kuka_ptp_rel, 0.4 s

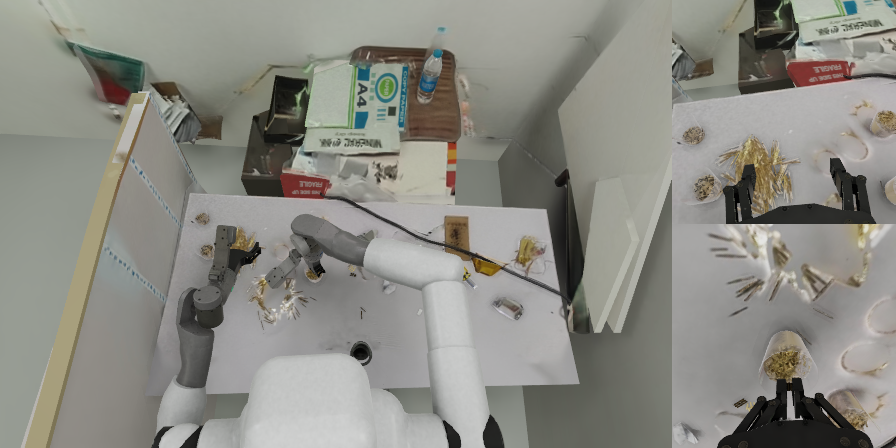R joints 81 2 -110 -64 10 24 65, 428 28 83, -1 1 -100, 80 60 0, 6. L joints 5 22 4 -124 -35 61 16, 469 215 198, 80 -14 -59, -16 -99 1, 72. Camera 74 -16 1253, 39 -2 -92, -4 -100 1

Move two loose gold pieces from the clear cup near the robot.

R: PTP_REL {A1 0.56, A2 8.98, A3 -0.52, A4 -15.89, A5 0.06, A6 9.04, A7 -3.13}
R: GRIP(0.0)
